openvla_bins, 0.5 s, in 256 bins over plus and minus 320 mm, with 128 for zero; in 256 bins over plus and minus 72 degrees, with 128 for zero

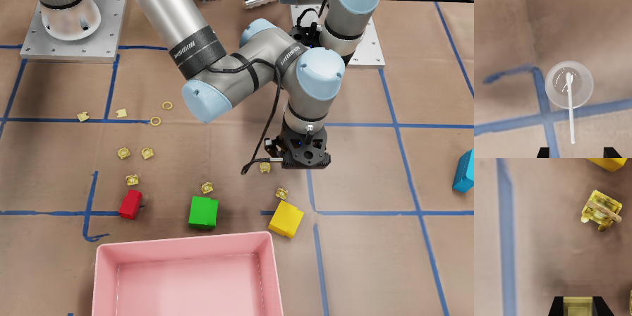R 119 10 893, -5 49 87, -100 0 -6, 21. L 184 -144 921, -8 49 87, 16 -85 49, 36. Camera 804, 6 -49 -87

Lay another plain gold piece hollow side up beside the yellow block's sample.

128 128 128 128 128 128 32 128 128 128 128 128 128 106
